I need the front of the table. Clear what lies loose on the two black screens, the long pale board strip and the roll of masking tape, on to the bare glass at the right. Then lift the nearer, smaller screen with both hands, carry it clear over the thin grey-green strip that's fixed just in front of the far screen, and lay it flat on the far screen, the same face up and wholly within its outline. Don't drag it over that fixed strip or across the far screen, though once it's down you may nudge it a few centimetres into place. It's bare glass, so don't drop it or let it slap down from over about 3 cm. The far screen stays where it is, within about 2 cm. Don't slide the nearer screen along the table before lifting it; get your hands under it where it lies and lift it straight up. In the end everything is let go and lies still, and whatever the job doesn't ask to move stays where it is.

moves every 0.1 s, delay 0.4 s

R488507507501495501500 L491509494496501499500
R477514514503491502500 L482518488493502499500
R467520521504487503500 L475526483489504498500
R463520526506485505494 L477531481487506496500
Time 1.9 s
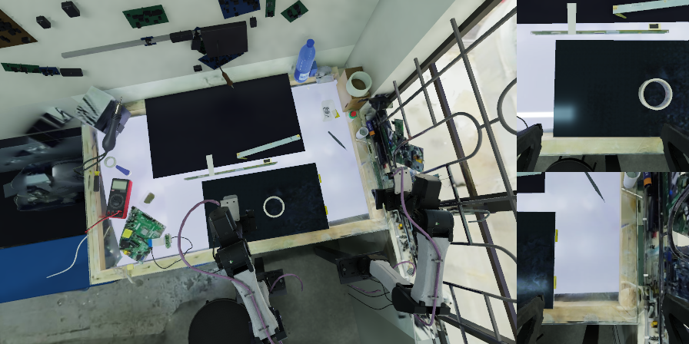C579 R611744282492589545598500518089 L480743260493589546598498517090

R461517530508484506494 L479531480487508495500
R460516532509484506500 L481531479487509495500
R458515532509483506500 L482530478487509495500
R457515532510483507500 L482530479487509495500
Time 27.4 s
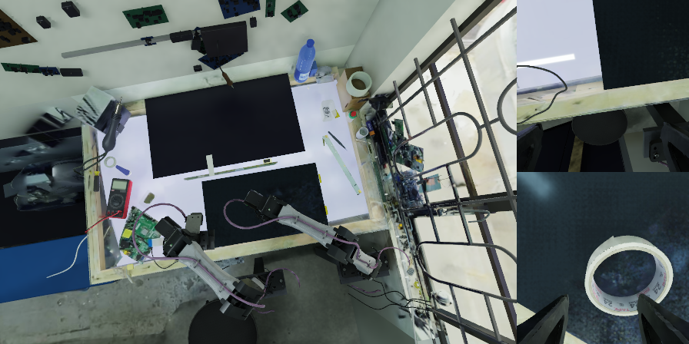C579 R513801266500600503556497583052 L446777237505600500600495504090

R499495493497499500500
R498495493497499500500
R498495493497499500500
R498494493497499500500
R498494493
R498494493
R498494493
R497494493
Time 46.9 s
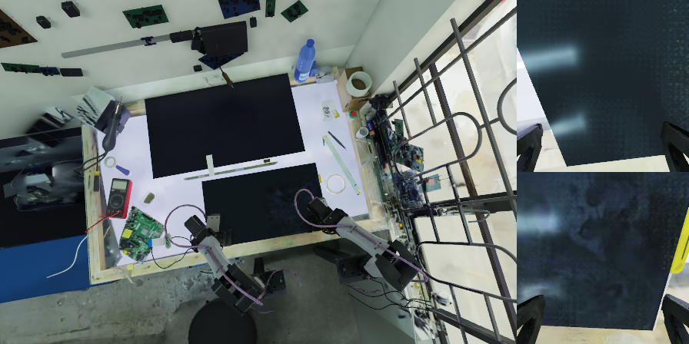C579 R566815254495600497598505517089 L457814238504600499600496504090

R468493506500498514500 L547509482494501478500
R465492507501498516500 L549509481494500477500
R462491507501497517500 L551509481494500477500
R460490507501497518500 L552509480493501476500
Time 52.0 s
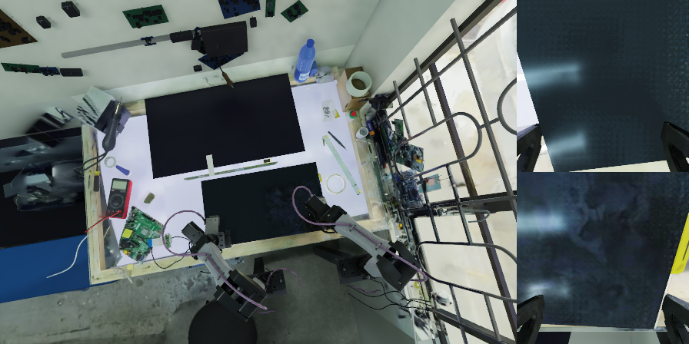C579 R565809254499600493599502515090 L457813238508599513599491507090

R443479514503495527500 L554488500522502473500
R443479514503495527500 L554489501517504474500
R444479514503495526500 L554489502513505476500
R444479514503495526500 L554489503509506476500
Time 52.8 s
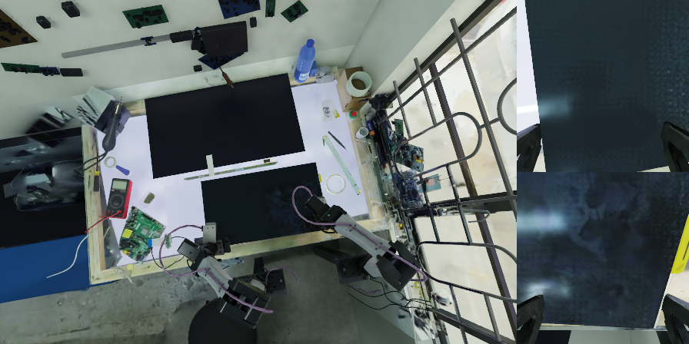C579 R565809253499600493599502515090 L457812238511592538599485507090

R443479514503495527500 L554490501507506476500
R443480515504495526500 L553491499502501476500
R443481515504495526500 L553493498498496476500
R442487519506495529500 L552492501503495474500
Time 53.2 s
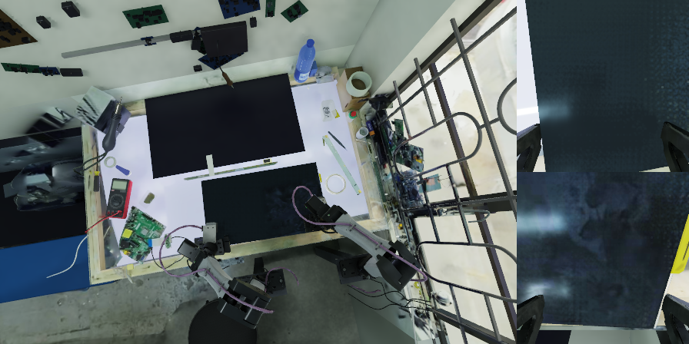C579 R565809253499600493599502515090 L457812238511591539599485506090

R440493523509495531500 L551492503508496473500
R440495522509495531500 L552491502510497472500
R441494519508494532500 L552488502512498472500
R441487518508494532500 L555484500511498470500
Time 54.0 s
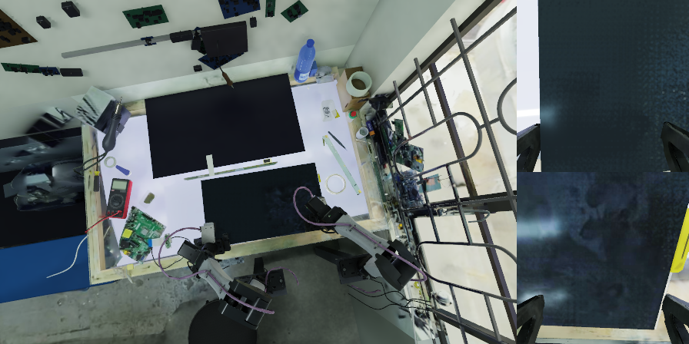C579 R565813254496600495599505515090 L457811240511589545597481514090

R450484507504489528500 L554475502510500458500
R454486505504487526500 L552476502511499459500
R457487504503487525500 L550475502511498462500
R458488504502488523500 L549475503510498464500
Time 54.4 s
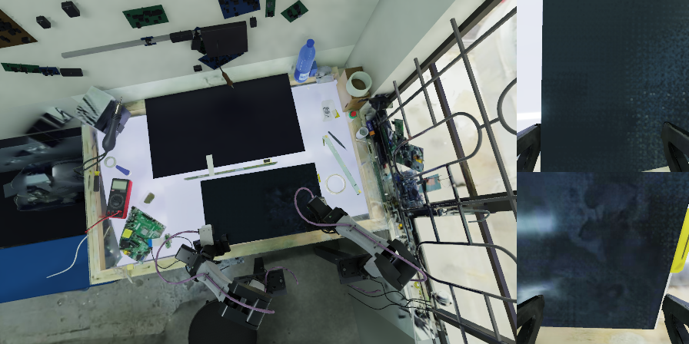C579 R565814254494600496599506516090 L457809239516586549595474516090

R460489503502489522500 L548475503509499467500
R463490503501490521500 L546476503508499468500
R465491502501490520500 L545477503508498469500
R467492501500491519500 L543477502507498469500
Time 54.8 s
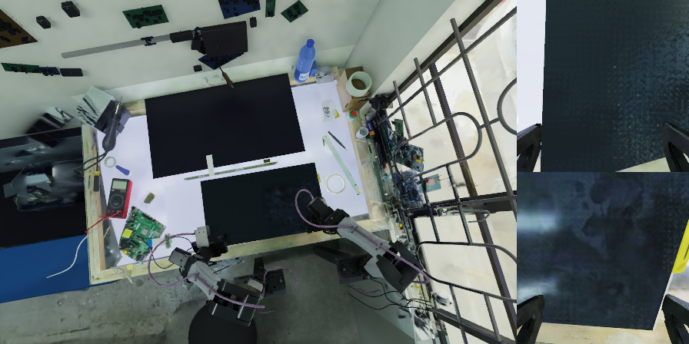C579 R565814254493600497598508521090 L457808239525581554591461516090

R468492501500491518500 L543477503507498470500
R467492501500493518500 L543478503506498472500
R467492501500494518500 L543478503506499473500
R467492501500494518500 L543478503505499474500
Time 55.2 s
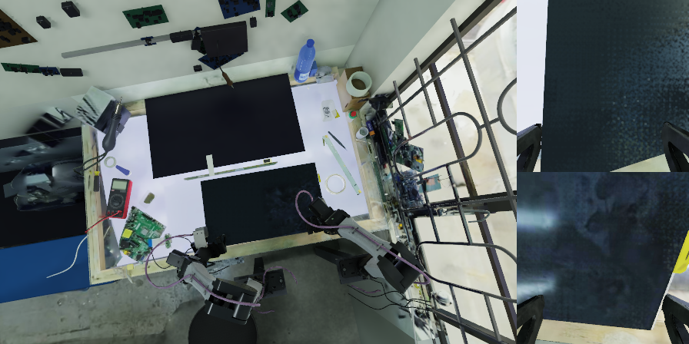C579 R566814253492600497597508524090 L457807239530577556588455515090

R467492502500494518500 L543478503505499474500
R467492502500494518500 L543479502505499474500
R467492502499494518500 L543479502505499474500
R467492501499494518500 L543479502505499474500
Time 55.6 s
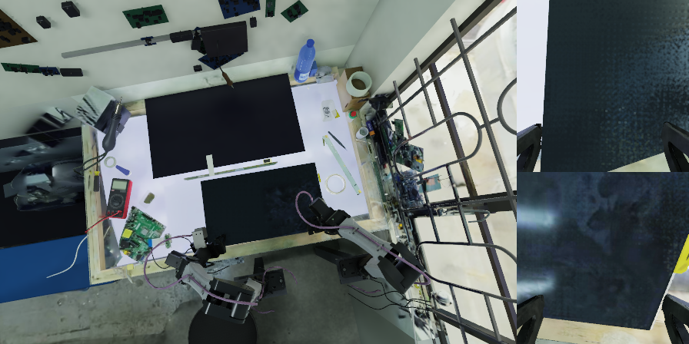C579 R566814253492600498596509526090 L457807239531576558587452515090

R467492501499494518500 L543479502504499474500
R467492502500494518500 L543479503504499475500
R467492502500494518500 L543479502504499475500
R463488506502494519500 L541481502504499476500
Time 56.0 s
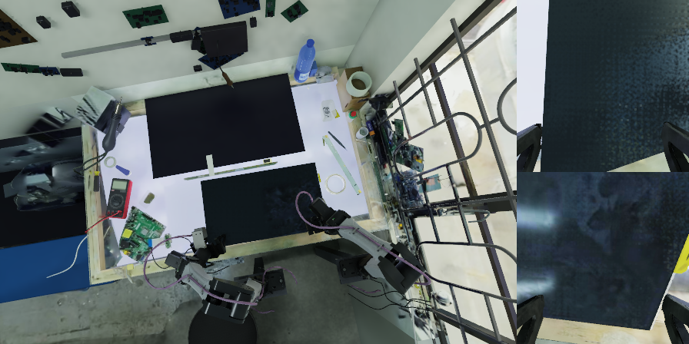C579 R566814253492600498596509526090 L457807239532575558586452515090

R459483510503494521500 L539482502504499477500
R462481512507495519500 L541482500501499477500
R464479515511496517500 L542482498497500477500
R464477514513496518500 L542481497496501478500
R462475514514496519500 L542479497495501478500
R458473517518497523500 L540478498495501479500
R455472521522499527500 L540478498496501480500
R455472521524500530500 L539479498497501481500
R455471520524501530500 L539480497498500481500
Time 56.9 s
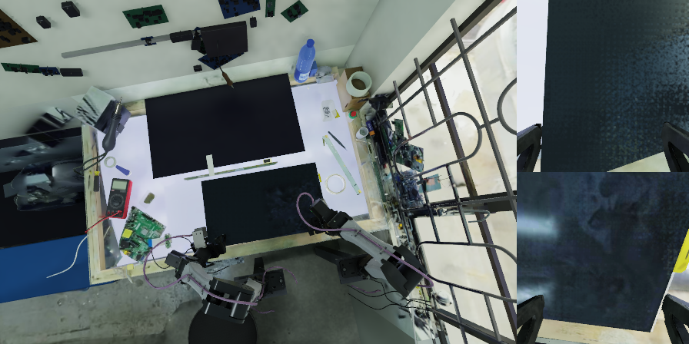C579 R567813253492600502596508527090 L457806239533575557586451515090

R455471518523501529500 L538481497498500481500
R456470516522500529500 L538481497498500481500
R454469511512499532500 L538481497498500481500
R452466508503498537500 L538481497498500481500
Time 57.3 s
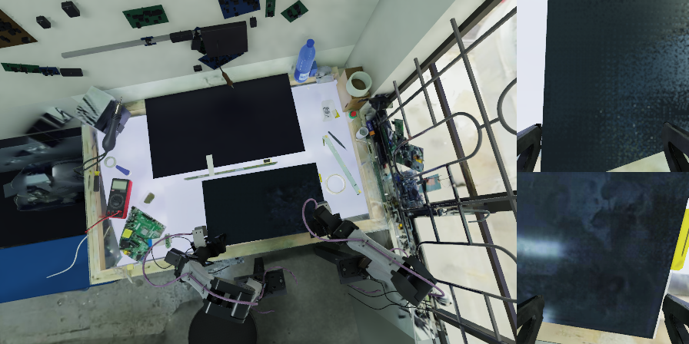C579 R567812253486598513596510527090 L457805239534576555586451516090

R454464510500499537500 L537481497499500481500
R457464510499498536500 L536482497499500481500
R457462507500494537500 L536482497499500481500
R458461505501491537500 L536482497499500481500
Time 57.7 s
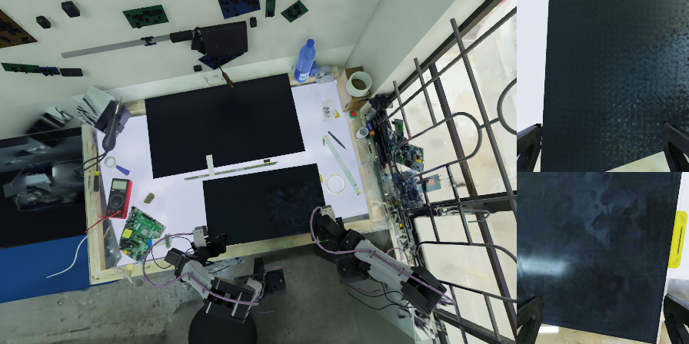C579 R567812252478594528596516524090 L458805239534577554586451516090

R457462504502489534500 L536482497499500482500
R460463503503488532500 L536482497499500482500
R463464504503488530500 L536482497499500482500
R465464504504489530500 L536482497499500482500
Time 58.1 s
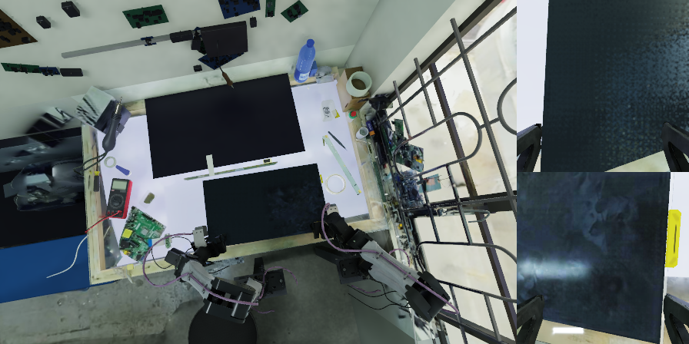C579 R567810253466590526594531515090 L458805239534577554585450516090

R465465504505489528500 L536482497499500482500
R465466504506489525500 L536482497499500482500
R464467504506488522500 L536482497499500482500
R464467504506488521500 L536482497499500482500
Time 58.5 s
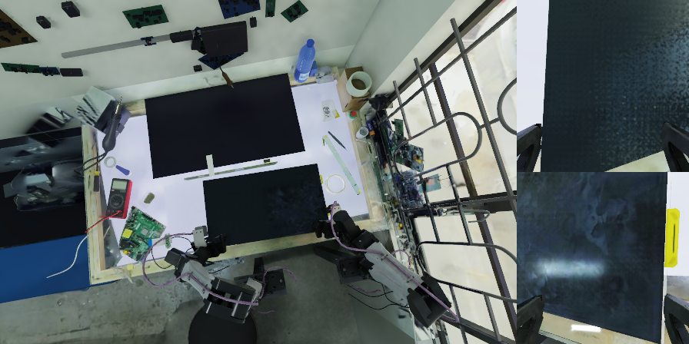C579 R568809253457587525590541512090 L458805239534577554585450516090

R464467504506488521500 L536482497499500482500
R464467504506488521500 L536482497499500481500
R464467504506489521500 L536482497499500482500
R465467505506489520500 L537482497499500481500
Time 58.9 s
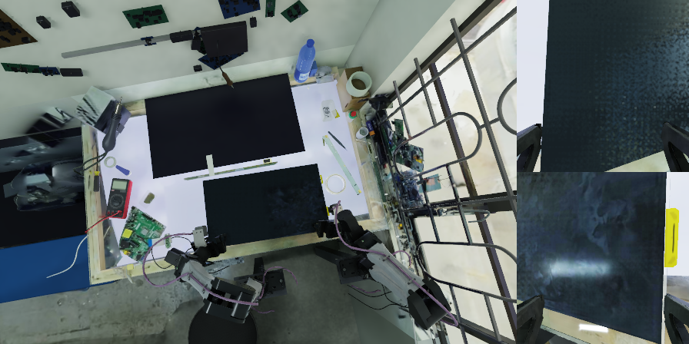C579 R568808253452584524588547511090 L458805239534577554585450516090

R465468505506489520500 L537483497499500481500
R465468505506489520500 L537483497499500481500
R469467505505490523500 L535477499501498474500
R474466505503490526500 L534472502504496467500
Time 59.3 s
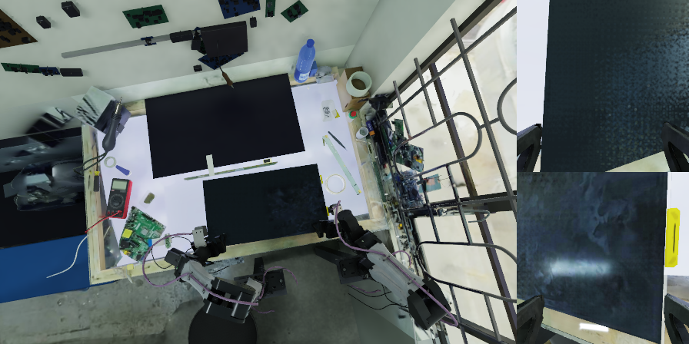C579 R568808253452584524587547511090 L458805239534577554586451516090

R476464506502490530500 L530472502504496464500
R477464506503490531500 L528475502504495463500
R477466504503490530500 L524475502504496466500
R478467503503489530500 L521474503503496468500
R481468504503490529500 L518475502503497469500
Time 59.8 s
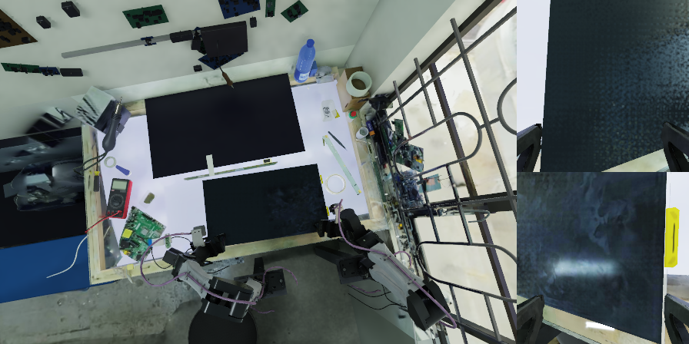C579 R568807253447582522585553508090 L457804240538575555582445517090

R485471505503491527500 L516477502502497470500
R481473503504492523500 L521480501501497473500
R477475502504492520500 L525483500499497477500
R475476501504492518500 L528483499498498479500
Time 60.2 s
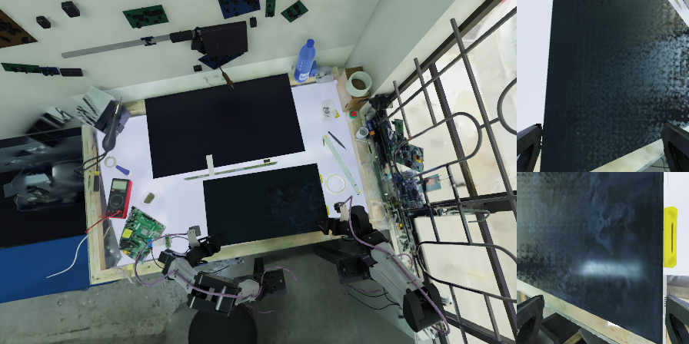C579 R568805254434573520575566504090 L456804240549566557571432518090

R473475500503492518500 L532483499497498478500
R473476498502492518500 L534483499497498477500
R473476496501492518500 L537483499496498475500
R478473496499493516500 L533481499496498475500
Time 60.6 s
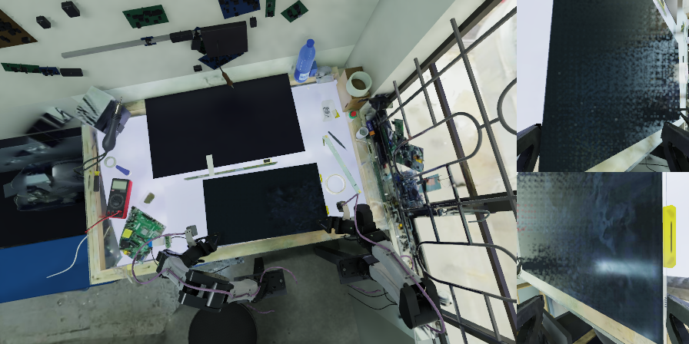C579 R569805255428566520568573501090 L455804241555560558564425518090

R485471497498495512500 L524480500497498478500
R489469503500497510500 L515480501498498482500
R491466508502498509500 L507482502499498486500
R492471510503498508500 L503483502502494487493
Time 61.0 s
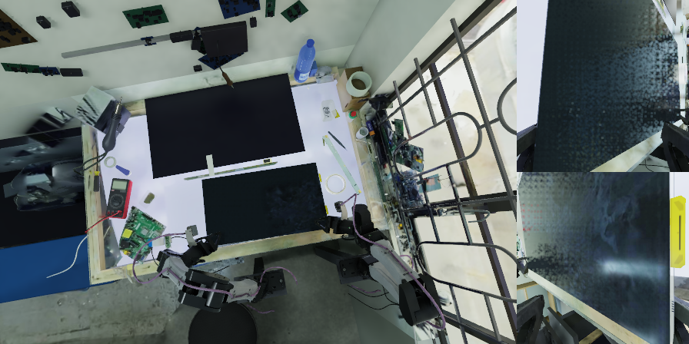C579 R566805254425564518564577499090 L456804241556559558562423518090

R494476510504498507500 L500484501505490487493
R495480510504497506493 L498485501508487487491
R495482509505497506493 L498484501509485485494
R496483510505497505490 L497486500510482484485
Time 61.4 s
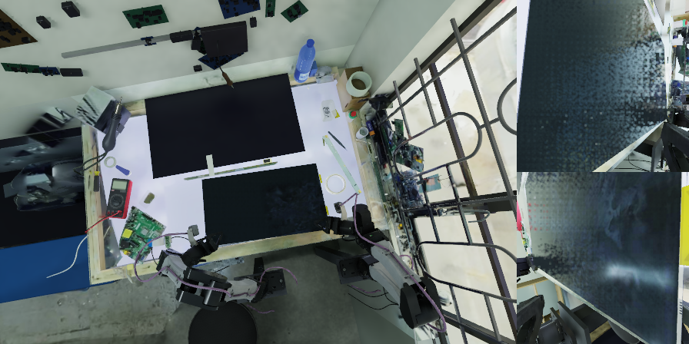C579 R565802253423562515562579496090 L459803241562554557554418520089

R496483510505497505493 L495487499511480483487
R496483510504497505489 L492491499512477484481
R496484510504497505492 L488494500512476487488
R496483511504497506489 L488494500511475487482
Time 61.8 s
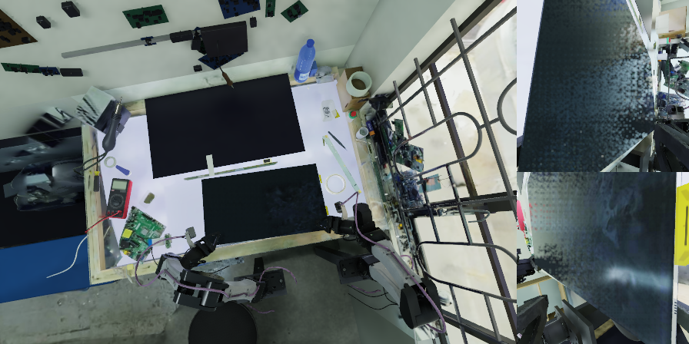C579 R565801253422561513561579493082 L457801241559546567544413521076

R496483510505496506493 L487494500510475487488
R496482511505496506490 L487493499509474487482
R496482510505496505493 L487491499508474487488
R497482511505497505489 L489491498507475487482
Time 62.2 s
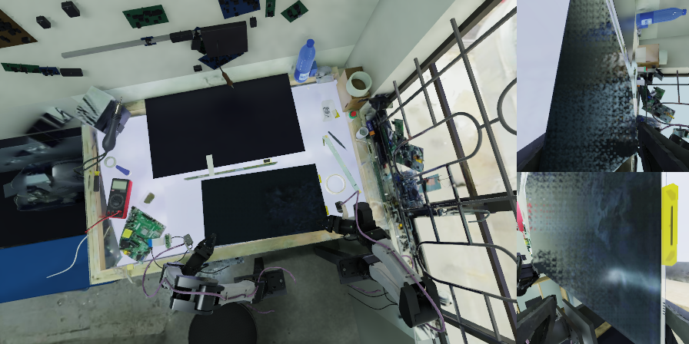C579 R566801253422562512561578491069 L456801240548532582527406520052

R497482511505497506493 L489488498506476488488
R496483511506497506500 L491496497503484493473
R495483511506497506500 L494505496501491497479
R494483511507497505500 L492506497501496499494
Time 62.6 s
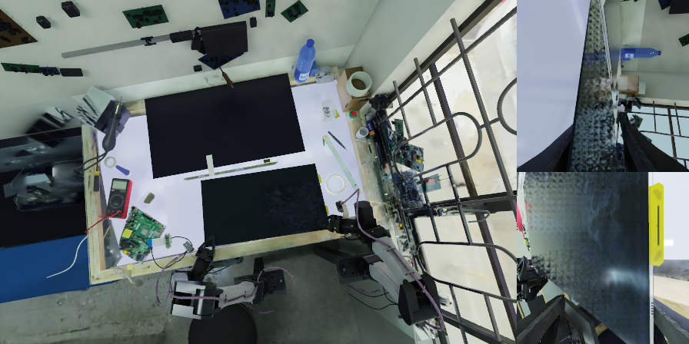C579 R567801253423562511561578490056 L456802240531520593507402519029

R496486510506498504500 L494502497502496499500
R495482508505497506500 L496494498501497499500
R494479506504497508500 L497486499
R492475505504496509500 L499479500
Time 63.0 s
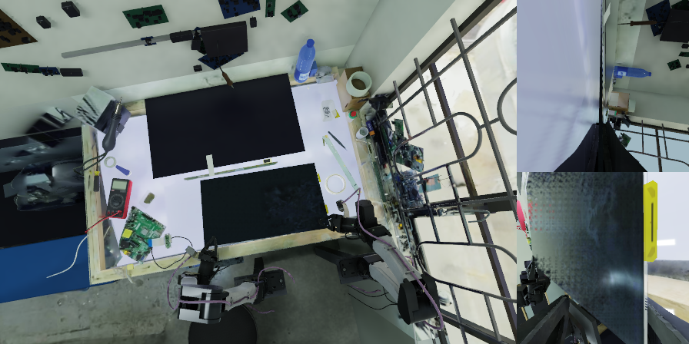C579 R567800254422561510560579490051 L456802239520518596497402519002

R491473505504496510500 L499473501501498498498
R492466503503496509500 L499464502502498495498
R494460500501497507500 L499457501503497493498
R494453502504497507500 L499452501504497494498
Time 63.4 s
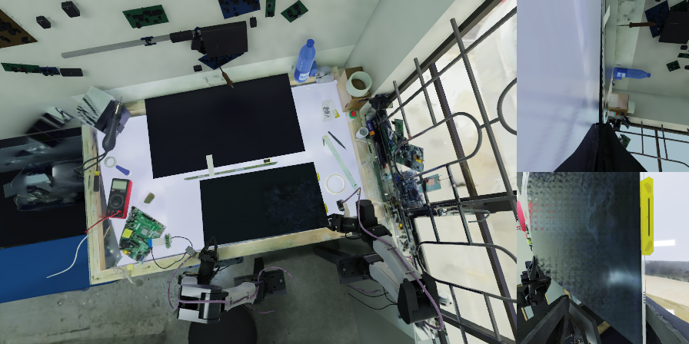C579 R567800254421561510560579490051 L456802239520518596497402519002

R494449506506497507500 L498449502506497495498
R494460506506498507500 L498459502506497495498
R495471506505498506500 L498469502506497495498
R496480506505498506500 L500476502506497496498
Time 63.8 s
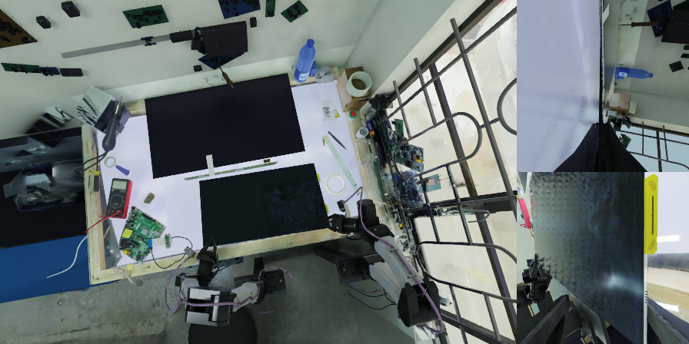C579 R567795253420560508559580488051 L456797239520522596497403523002

R496482507506498505500 L500478502506496496498
R495481508507498506500 L499478502506496496498
R494481509507498506500 L499478502507496496498
R495481509507498506500 L499478502507496496498
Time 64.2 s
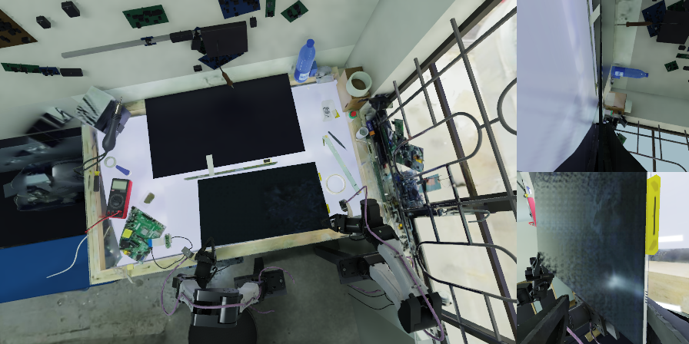C579 R566788253419559508558581488051 L455791239520522595497403523002

R495481509507498506500 L499478502507496496498
R495480509507498506500 L499478502507496496498
R494481509507498506500 L499478502507496496498
R494481509507498506500 L499478502507496496498
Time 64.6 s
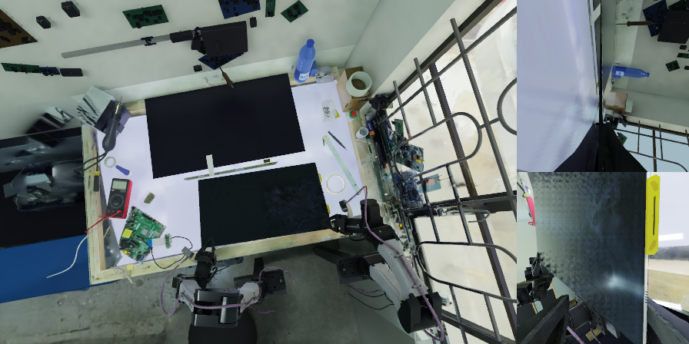C579 R566788253420559508558581487051 L456791239521522595497403524002

R494480510508498506500 L499479502507496496498
R494480510508498506500 L499481503506496495498
R494480510507498506500 L499485503506496494498
R494480510507498506500 L499487502505496494498
R494480510507498506500 L499488502505496494498
R494480510507498506500 L499488502505496494498
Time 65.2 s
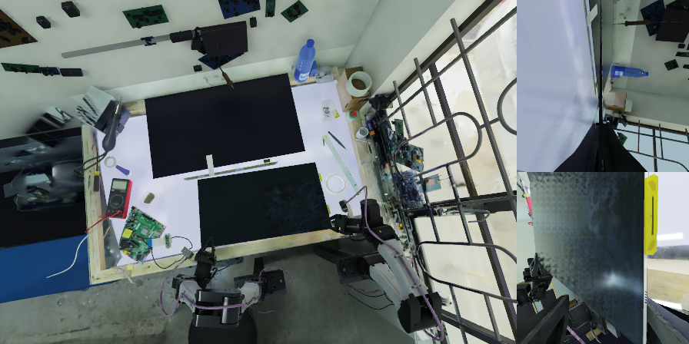C579 R567788253420559508558581487051 L456789239520522595498403523002

R494481509507498506500 L499488502506496494498
R495482508507498506500 L499489502505496494498
R496487505506498505500 L499491502504497494498
R496489504505498504500 L500492502504497494498
